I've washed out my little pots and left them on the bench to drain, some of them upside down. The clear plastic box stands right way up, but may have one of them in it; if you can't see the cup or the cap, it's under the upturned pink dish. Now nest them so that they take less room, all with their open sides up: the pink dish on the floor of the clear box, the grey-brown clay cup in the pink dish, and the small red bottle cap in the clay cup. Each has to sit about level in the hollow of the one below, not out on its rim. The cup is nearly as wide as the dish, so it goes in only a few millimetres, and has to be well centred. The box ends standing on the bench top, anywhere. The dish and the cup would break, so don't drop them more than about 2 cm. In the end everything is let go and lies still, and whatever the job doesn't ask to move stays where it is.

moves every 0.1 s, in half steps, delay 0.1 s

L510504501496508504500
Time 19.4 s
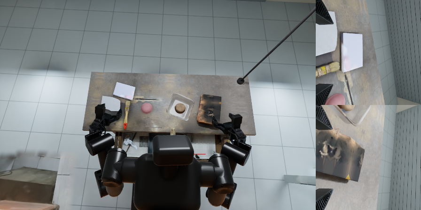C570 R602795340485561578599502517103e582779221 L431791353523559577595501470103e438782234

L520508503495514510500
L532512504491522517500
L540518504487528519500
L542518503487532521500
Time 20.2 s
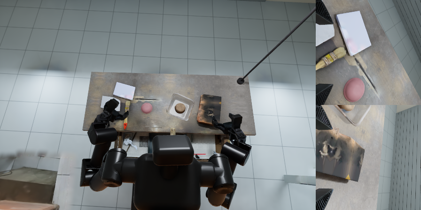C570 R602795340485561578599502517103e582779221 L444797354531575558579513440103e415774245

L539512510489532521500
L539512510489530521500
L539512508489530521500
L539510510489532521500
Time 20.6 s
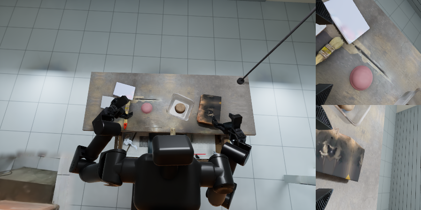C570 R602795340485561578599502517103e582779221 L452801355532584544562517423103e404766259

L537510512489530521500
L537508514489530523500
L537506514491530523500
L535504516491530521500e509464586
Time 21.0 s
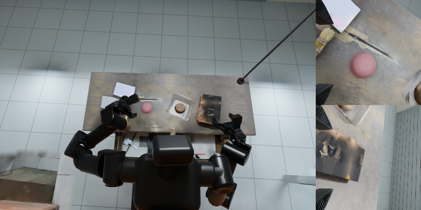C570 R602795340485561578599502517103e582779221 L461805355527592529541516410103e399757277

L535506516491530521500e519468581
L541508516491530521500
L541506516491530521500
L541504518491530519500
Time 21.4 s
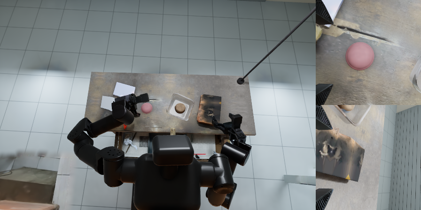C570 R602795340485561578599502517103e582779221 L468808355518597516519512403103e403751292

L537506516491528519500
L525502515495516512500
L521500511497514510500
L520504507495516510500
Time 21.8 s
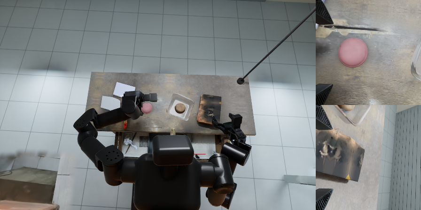C570 R602795340485561578599502517103e582779221 L474809357510599507502507400103e409747304

L522504507494514508500
L517502509496512508500
L510502505498508506500
L510502503498506504500
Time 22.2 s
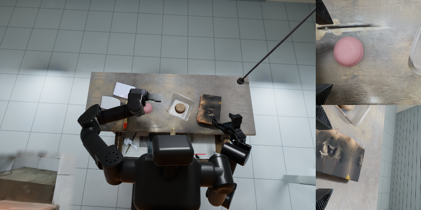C570 R602795340485561578599502517103e582779221 L478811358504600503493503400103e413745309

L510502503498506504500
L510502503498508504500e511476521
L510502503496508504500e511474523
L507496510498508506500
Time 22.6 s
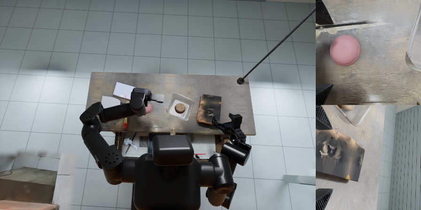C570 R602795340485561578599502517103e582779221 L480812358502600500488500401103e415743311

L504498506
hold
hold
hold
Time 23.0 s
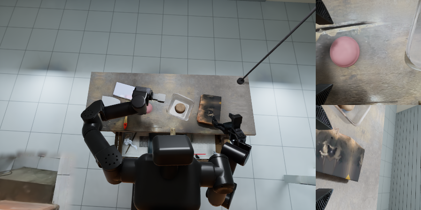C570 R602795340485561578599502517103e582779221 L481811358500600500485500401103e417741313

L500530504
L500556506
L500566500
L502538498
L502530498
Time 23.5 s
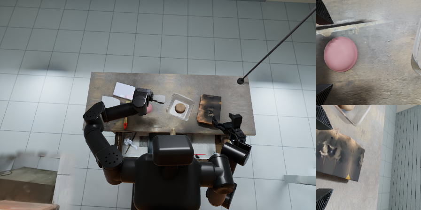C570 R602795340485561578599502517103e582779221 L480821360499600500485500401103e418745312

L504530500
L502534496
L502528496
L502522498
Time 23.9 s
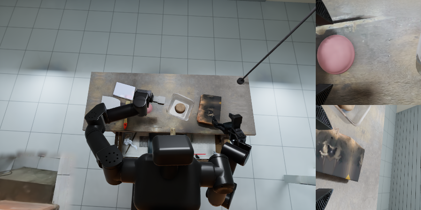C570 R602795340485561578599502517103e582779221 L481826360499600500485500401103e419747311

L502518498
L502516498
L502510498
L502510498
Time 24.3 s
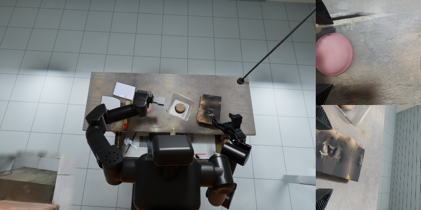C570 R602795340485561578599502517103e582779221 L481829360499600500485500401103e420749310

L502510500
L500512498
L502510500
L502506498500498500463
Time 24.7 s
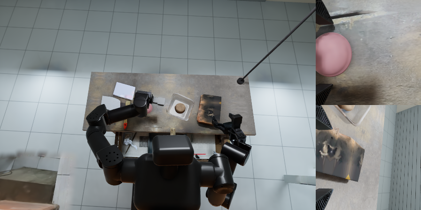C570 R602795340485561578599502517103e582779221 L481831360499600500485500401103e420750310

L502502498502498500463
L502502498502500500468
L502504498500500500484
L500504496498500500484
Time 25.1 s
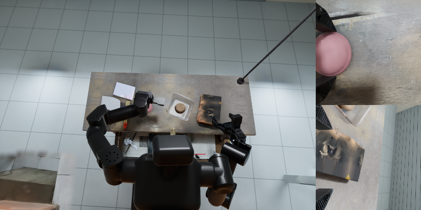C570 R602795340485561578599502517103e582779221 L481831360499600501486501401083e420750310

L500504496498500500484
L500504496
L500504496
L500504496
L500504496
L500504496
L500504496
L500504496
L500504496
L500504496
L500504496
L500504496
L500504496
L500504496
R486498501498496506500 L500476496
R470494504497492512500 L500448496
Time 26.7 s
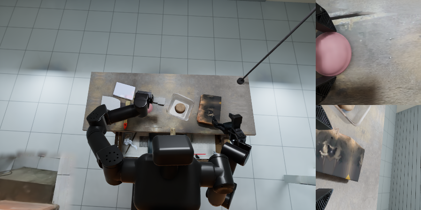C570 R601795340484562577598503517103e582779222 L481831360499600500486500401083e420749310

R464490506497490514500 L500426504
R462490508497488514500 L500420508504500498490
R462490508495488514500e535498522 L500420508
R478494505496492508500e529496514 L500446508
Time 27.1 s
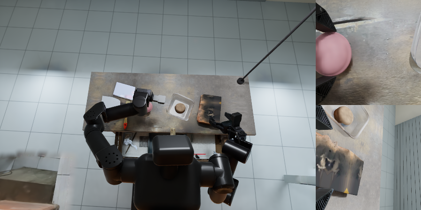C570 R593793341472562574596514525103e585780225 L481818359500600499485499401083e418745312

R476492505497492510500 L514448505507504484490
R454490507495486518500 L528440496506506470490
R466490508497490512500 L516456499505502478490
R466490508497490514500 L518474495505504478490
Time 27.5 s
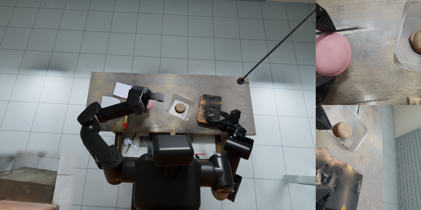C570 R587792342461561569592524531103e590780230 L485807359512599502483504402083e413742310

R450490507493484520500 L531476490504508470490
R444486509493482522500 L529472490506506464490
R443484511493482522500 L529476490506506464490
R442486509493482522500 L527480488504506464490
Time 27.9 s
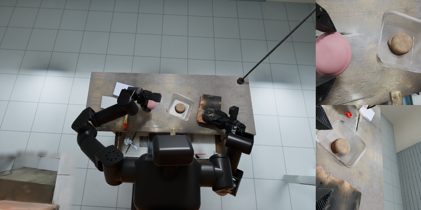C570 R577790342445557561584539539103e593780237 L491801358534594505479512403083e407746302

R443486511493482522500 L529480488504506464490
R442486509493484524500 L527480488506506464490
R444486509491484523500 L527482488504506464490
R448488509491484521500e544482529 L525484490504504466490
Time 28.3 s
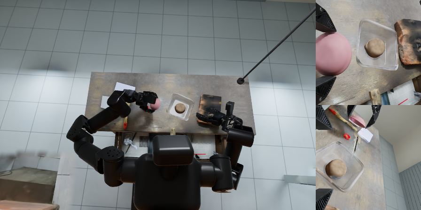C570 R563787344428548550569554548103e595780244 L499796356558581505477523405083e402750293

R457488511491486521500 L525484490504504466490
R451488511491484523500 L527484488504506464490
R440486510493482524500 L526484492504506464490
R442488509493482522495 L526484492504506466490
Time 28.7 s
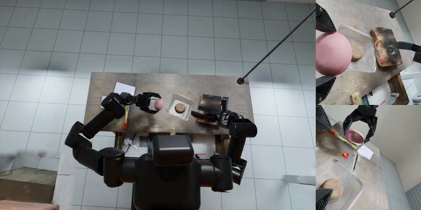C570 R553784345416538539554567551103e600778251 L506791354578563505479532408083e400753285

R440486510493482522495 L530482492504506464490
R440484510493482524495 L531482490504506464490
R440484508493482524500e506492536 L532482492502506464490
R440486508491482525500e510490535 L534480492504506464490
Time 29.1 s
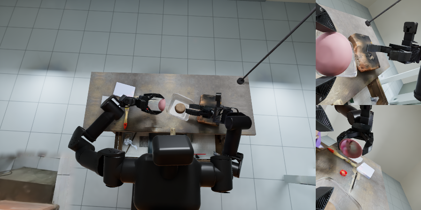C570 R541781346406524525534577553098e598778258 L513786352592540502484541410083e403759282

R450494509491484521500 L532480494504506466490
R466496506495490512500 L520488497501504478490e536536492
R470494504497492510500 L518492499501502482490e534532494
R468490504497490512500e511490519 L518486499503502480490
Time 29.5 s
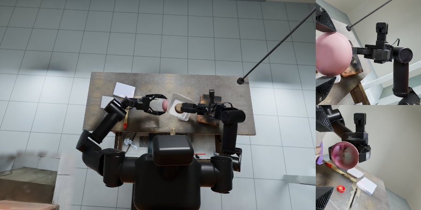C570 R532780348402513516520583552098e599777264 L518782350598521498488546412083e410766281

R468492504497490512500e515488519 L518490497501502482490
R480500505496494506500 L514492497501502486490
R486498501498496506500 L510496497501502490490
R486496501498496506500 L508496498500502492490
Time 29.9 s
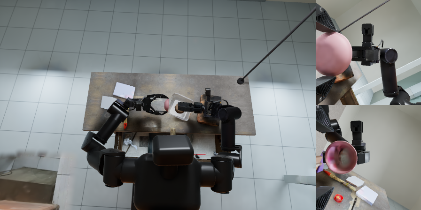C570 R527779348401506510511585551098e600776268 L521780350599510497492549413083e415770281

R486498503498496504500e515490509 L508494498500502492490
R486496503498496504500e519488509 L508494498502502492490
R492502502498496502500 L508496498502502494490
R490500501498496504500 L508494500500502494490
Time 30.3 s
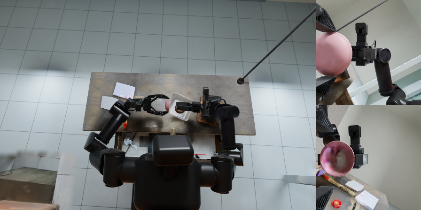C570 R524778349400503507506586550098e602774269 L522779349600504495494550414083e418772281

R490498503500498504500 L508492500500502492490
R492500502 L506496500
R496498500e512492503 L504498500
Re514492503
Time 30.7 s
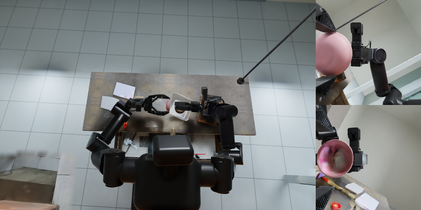C570 R523777349400501506504587550098e601774270 L523778349600500494495550413083e420773281

R502504500
hold
hold
hold
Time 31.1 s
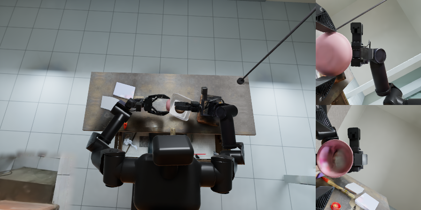C570 R523778349400501506504587550098e603773270 L523778349600500494495550413083e420773281

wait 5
R486500501
R474500500
R470498496
R474498496
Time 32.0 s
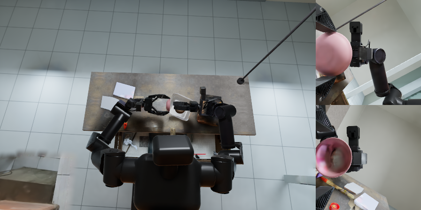C570 R520778349400501507504586550098e601774270 L524778349600500494495550414083e420773281

R480500497e502498504
R484500497e508494504
R490504499
R490500499
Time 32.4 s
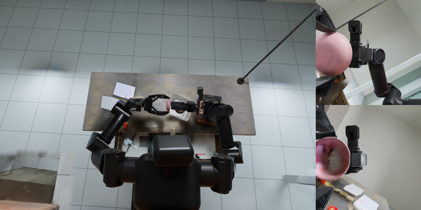C570 R516778349400501506504587550098e601774271 L524778349600500494495550414083e420773281

R488498499
R486498499
R488498499
R494498498498498502468e506496504
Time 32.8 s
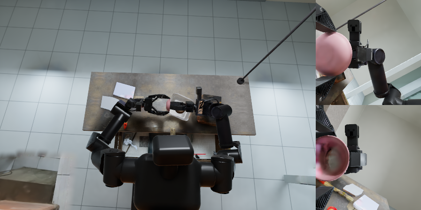C570 R514778349400501506504586550098e600774271 L524778349600500494495550414083e420773281

R498500498498498502468e508494504
R502506500500500498473
R498502498500500498484
R500502498500500500484
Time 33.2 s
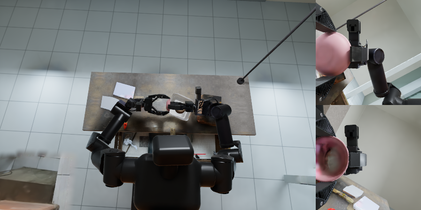C570 R513777349400500506503587550082e601774272 L524778349600500494495550414083e420773281

R500500498500500500484
hold
hold
hold
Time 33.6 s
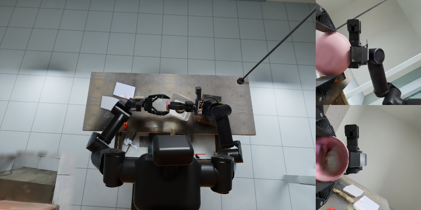C570 R514777349400501506503587550082e601774271 L524778349600500494495550414083e420773281

hold
L500502500500500500519
L500502500500500500519
L500500500500500500517
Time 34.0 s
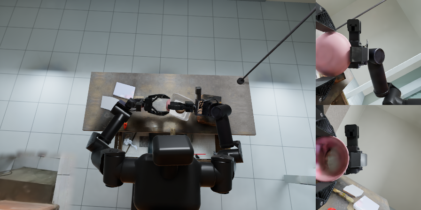C570 R513777349400501506504587550082e601774271 L524778349600500494495550414089e420773281

L500500500502500500508
hold
hold
hold
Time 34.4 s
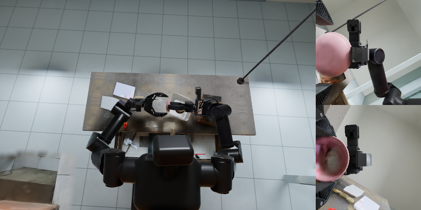C570 R513777348400501506503587550082e601774271 L524778349600500494495550414102e420773281

hold
L472500502
L446500503
R510504501504496496490 L438510508499502514500
R522506503508492492490 L446520507500504526500
R534510504511490485490 L472514508502508532500
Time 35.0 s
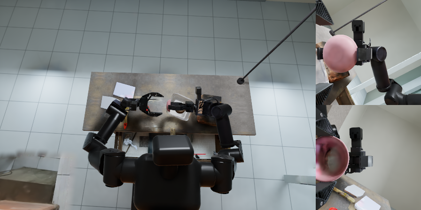C570 R515778348400502504504586551082e602773272 L515780349600506493491549414102e416770282

R540512504513488483490 L494516506502508536500
R544514503513486481490 L512512501502510536500
R544514503515486481490 L516512501502512536500e500480534
R544512503515486481490 L518512503502512534500e508484538
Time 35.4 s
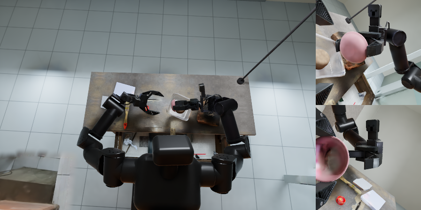C570 R524781349401515494509579560082e611765278 L514785351593535486471544415102e411763287

R544514503513486479490 L520508505502510532500
R544512503513486479490 L520512503502510534500
R544512503515486481490 L520510503502512536500
R544512503515486481490 L522510503502512536500
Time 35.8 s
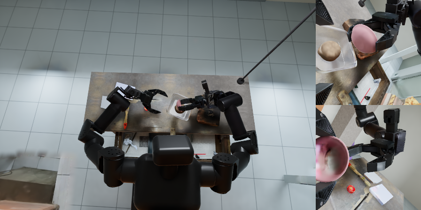C570 R532783349405527487512573567082e616758281 L516789352582554481458535417102e413760295

R544514503513486481490 L524508505504512534500
R544512503513486481490 L524510503504512534500
R544514503513486481490 L524510503504512534500
R544512503515484481490 L524512503504514534500
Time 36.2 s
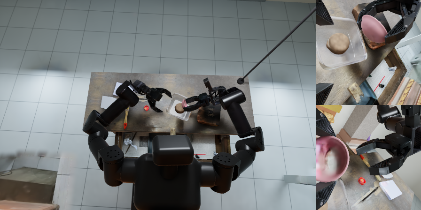C570 R541786349411541481514565575082e620751284 L520792352564573477444523421102e420756305

R544512503515486481490 L524516507504514534500
R544512503513486483490 L529518508508514534495
R544512501513486483490 L530518506510516531495
R546514503513486481490 L530522504510518531495
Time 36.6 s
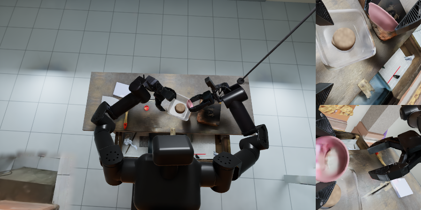C570 R550788349419554477513555583082e623746285 L524797354542587475433511427100e431751315

R546512501515486481490 L531526508512518529500
R544512501515486481490 L535528508516522525500e560456538
R544512501513486481490 L537530508519524523500e558452535
R544512503513484483490 L533530514523526521500
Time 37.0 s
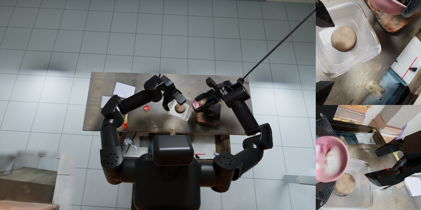C570 R560791349429566475511545589082e626742285 L530803355521596479422504438096e444745322

R542510503513486483490 L533530512521526517500
R528508502507492490490e512476499 L522520505513516509500
R520506501506494492490e512476499 L518516503510512507500
R526508502507492490490 L516518507511512509500e529474510
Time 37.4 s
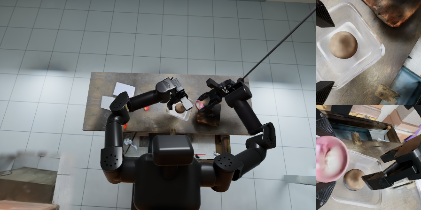C570 R567793350438574475507538592082e627738285 L536808357509599490413503450096e453740325

R524506503507492490490 L518520501511514509500e531472510
R518504499506494492490 L512512507510512507500
R510502499504496496490 L508508504506508504500
R510502499504496496490 L506508502504504504500
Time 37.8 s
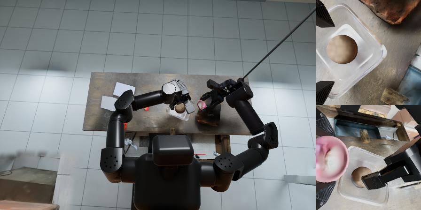C570 R571794350443579475505533594082e629736285 L539811358504600496410502457096e458737326

R510504501504498496490e506482502 L506508502504506504500
R510502501504498496490e506480502 L506510502504506504500
R512502501502496494490 L506510504504506504500e514486503
R510502501504496496490 L506510502504506504500e516486503
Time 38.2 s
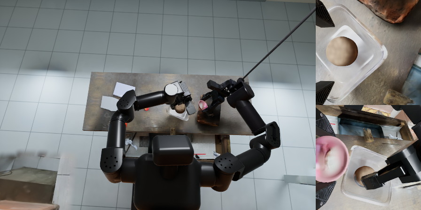C570 R573795350446581476504531595082e630733284 L540812359502600498408501461096e460737326

R506502502 L504504504504504506500
R504502500
hold
hold
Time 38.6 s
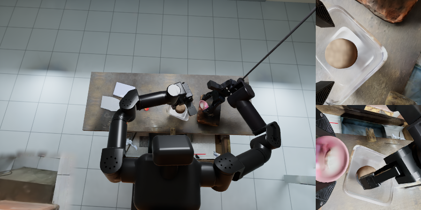C570 R574795350447581476504530595082e630733284 L542813359500600500407500463096e463735326

L496502500
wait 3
L502524500500500500492
L504540500500500500492
L506548494500502500493
L506532494
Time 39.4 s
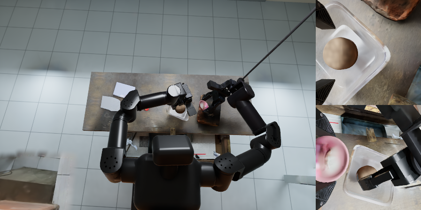C570 R574795350447582476504530595082e630733284 L542819360499600501407500463089e464737326

L504526494
L504524496
L502524494
L502520494
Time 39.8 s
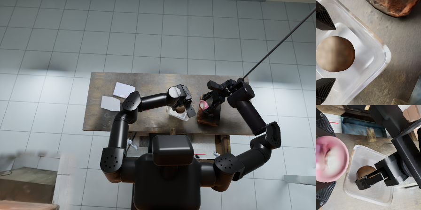C570 R574795350447582476504530595082e630733284 L542823360499600502407500463088e465738325

L502516496
L504514496
L504514496
L504514496
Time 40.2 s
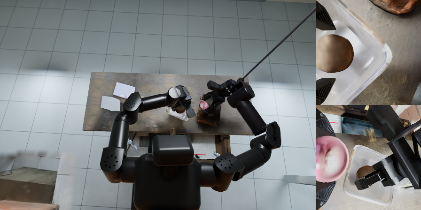C570 R574795350447582476504530595082e630733284 L542825360499600501407500463088e466739324

L502514496
L504508496498500498468
L504504496498500498468
L504502496500500500474
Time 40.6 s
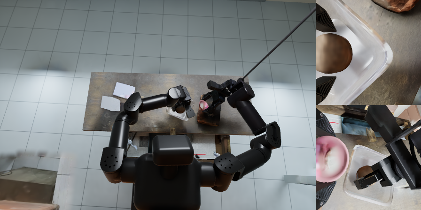C570 R574795350447582476504530595082e630733284 L541827360499600501407500463078e466740324

L504502496500500500483
L504502496500500500483
L502502496498500500483
L502502496
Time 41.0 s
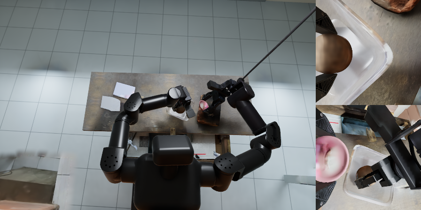C570 R574795350447582476504530595082e630733284 L542827360499600501407500463074e466740324

L502502496e498510496
L502502496e498510496
L502502496
hold
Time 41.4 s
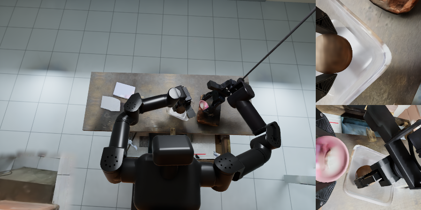C570 R574795350447582476504530595082e630733284 L542827359500600501407500463074e467741323

hold
L500476500
L500450498
L500426508
L499416514
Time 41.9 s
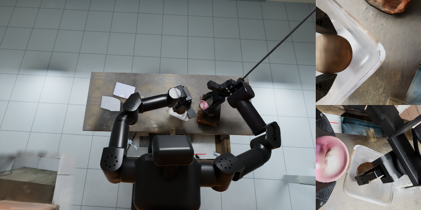C570 R574795350447582476504530595082e630733284 L542822357499600499407498464074e465740324

L499420514
R490506503504494494490 L483428511501496490490
R478510505507490488490e493490516 L462432506499494484490
R468508506507490490490e493488518 L452444509497494486490
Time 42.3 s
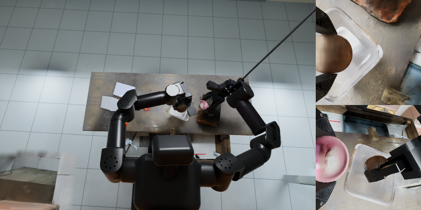C570 R573796351451584477503528596082e630733285 L540809357503600498407502463074e458736326

R464510508509488487490 L446458505497492482490
R457516511513486483490 L436468500495492476490
R452514507511486485490 L434480500495490480490
R452514507511484483490 L432482502495490480490
